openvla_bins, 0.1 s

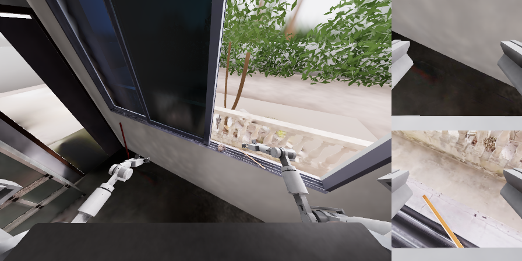R 457 122 966, 1 -1 100, 100 -5 -1, 74. L -460 251 972, 2 8 100, 100 1 -2, 74. Base. Camera 859, -1 -76 -65

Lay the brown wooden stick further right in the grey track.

128 128 128 128 128 128 255 128 128 128 128 128 128 255 132 127 130
